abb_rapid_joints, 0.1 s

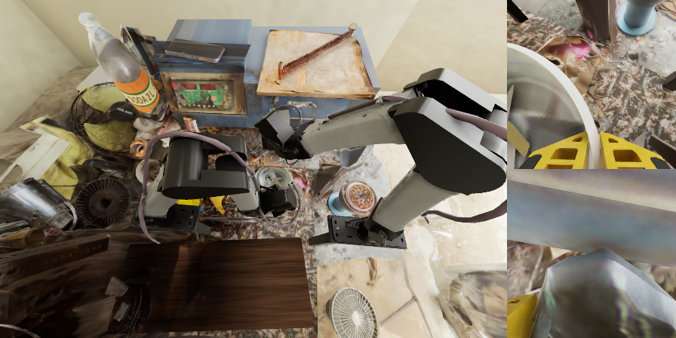R joints 54 104 51 -3 35 33, 308 -45 64, 72 3 -69, 14 -99 9, 71. L joints -80 131 46 28 -19 -13, 121 -81 -83, 41 -47 -79, -85 -50 -14, 6. Camera -81 -2 586, 43 7 -90, 8 -100 -4
T_ROB_R: MoveAbsJ [54.0,104.3,50.7,-2.9,34.9,32.9], vmax, fine, tool0;
T_ROB_R: g_MoveTo 71.0;
T_ROB_L: MoveAbsJ [-80.3,130.6,46.4,27.7,-18.5,-13.0], vmax, fine, tool0;
T_ROB_L: g_MoveTo 5.6;

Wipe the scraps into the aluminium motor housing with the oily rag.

T_ROB_R: MoveAbsJ [57.8,109.1,56.3,-5.5,38.0,38.3], vmax, fine, tool0;
T_ROB_R: g_MoveTo 58.4;
T_ROB_L: MoveAbsJ [-79.4,126.3,40.7,29.3,-20.8,-16.0], vmax, fine, tool0;
T_ROB_L: g_MoveTo 0.0;
